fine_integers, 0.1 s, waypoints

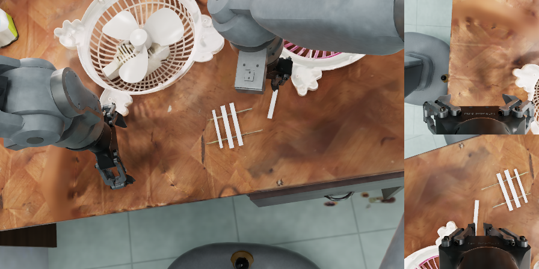R 455 -116 50, -1 1 -100, 11 99 1, 16. L 311 126 121, 0 0 -100, 97 25 0, 101. Camera 152 -196 868, 25 24 -94, 5 -97 -23
45485,-11641,5007,-1668,-31282,-157,1600,31078,12555,12127,19196,24864,-9,10134

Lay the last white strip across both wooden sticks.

45945,-11978,5126,-1994,-31309,-81,1628,30978,12486,12043,19187,24928,79,10180
